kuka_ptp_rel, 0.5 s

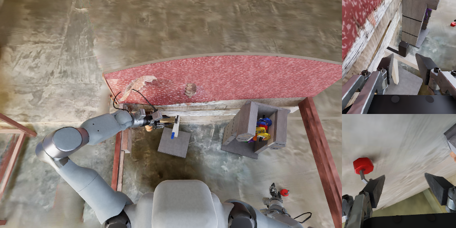R joints -123 22 16 81 -44 -36 16, 133 -681 114, 61 -46 -64, 77 51 37, 69. L joints 113 55 -49 -103 -98 -17 27, 489 31 469, 21 -79 -57, -97 -26 0, 38. Camera 53 30 1549, 40 -1 -91, -1 -100 0

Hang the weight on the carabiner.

R: PTP_REL {A1 7.29, A2 2.12, A3 -3.94, A4 -5.90, A5 -12.09, A6 3.18, A7 -14.54}
R: GRIP(69.6)
L: GRIP(36.3)
